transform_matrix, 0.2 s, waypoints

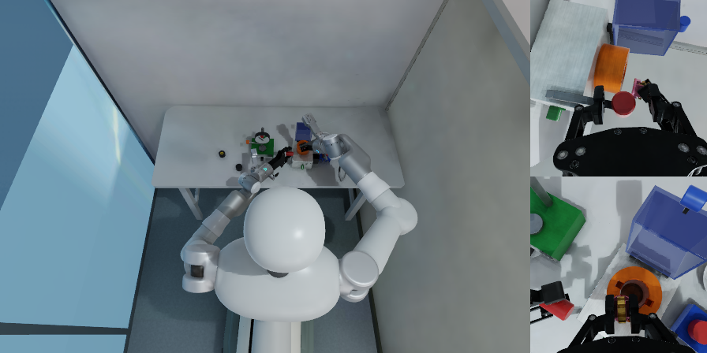R 619 -100 143, 53 36 -77, 55 -83 -1, 14. L 588 -32 118, 76 -62 -20, 26 1 97, 40. Camera -165 26 1303, 46 3 -89, 7 -100 0
right matrix: 0.645 0.551 0.529 0.619 0.418 -0.834 0.360 -0.100 0.640 -0.011 -0.768 0.143; gripper: 0.014
left matrix: 0.601 0.258 0.756 0.588 0.782 0.007 -0.624 -0.032 -0.166 0.966 -0.198 0.118; gripper: 0.040

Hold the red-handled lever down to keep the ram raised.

right matrix: 0.651 0.538 0.535 0.631 0.410 -0.843 0.349 -0.102 0.639 -0.008 -0.769 0.144; gripper: 0.005
left matrix: 0.605 0.270 0.749 0.587 0.776 0.010 -0.630 -0.032 -0.178 0.963 -0.203 0.117
